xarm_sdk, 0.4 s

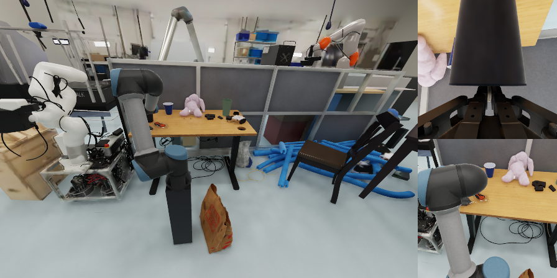R 681 302 886, 90 -25 -37, 26 97 -1, 5. Camera -626 -76 1245, 86 -13 -49, -12 -99 4
arm.set_servo_cartesian([680.9, 302.4, 886.1, -179.1, 68.2, 165.7])
arm.set_gripper_position(50)

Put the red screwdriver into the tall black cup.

arm.set_servo_cartesian([682.2, 300.0, 882.5, -179.1, 68.0, 165.6])
arm.set_gripper_position(0)
